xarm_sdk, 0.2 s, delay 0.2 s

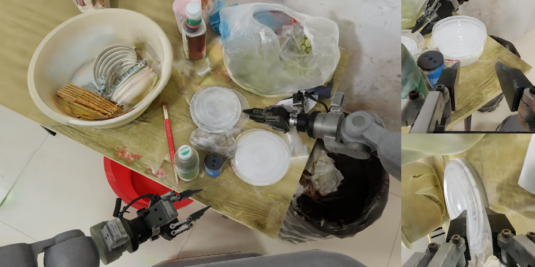R 484 -145 30, 42 79 -44, -21 -39 -90, 21. L 246 4 138, 35 -84 -41, -92 -39 0, 39. Camera 108 23 962, 34 -4 -94, -11 -99 0
right.set_servo_cartesian([483.5, -145.4, 30.0, -116.1, 0.0, -28.1])
right.set_gripper_position(200)
left.set_servo_cartesian([246.1, 3.6, 138.1, -179.9, -66.0, -67.2])
left.set_gripper_position(379)

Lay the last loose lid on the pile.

right.set_servo_cartesian([483.8, -144.1, 29.5, -116.1, -0.1, -28.2])
right.set_gripper_position(0)
left.set_servo_cartesian([246.0, 3.6, 137.9, -180.0, -66.0, -67.2])
left.set_gripper_position(388)
